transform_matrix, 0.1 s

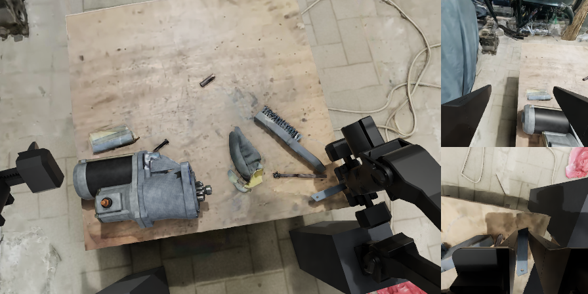R 172 -288 41, 0 0 -100, -100 -10 0, 12. L 355 312 268, 76 1 -65, 0 -100 -2, 86. Camera 165 11 774, 22 -7 -97, -26 -97 1
right matrix: 0.100 -0.995 -0.005 0.172 -0.995 -0.100 0.003 -0.288 -0.004 0.005 -1.000 0.041; gripper: 0.012
left matrix: 0.647 0.000 0.763 0.355 -0.017 -1.000 0.015 0.312 0.762 -0.022 -0.647 0.268; gripper: 0.086

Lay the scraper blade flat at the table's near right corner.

right matrix: 0.102 -0.995 -0.008 0.172 -0.995 -0.102 0.003 -0.288 -0.004 0.008 -1.000 0.036; gripper: 0.006
left matrix: 0.647 0.001 0.763 0.355 -0.016 -1.000 0.015 0.313 0.763 -0.022 -0.647 0.268
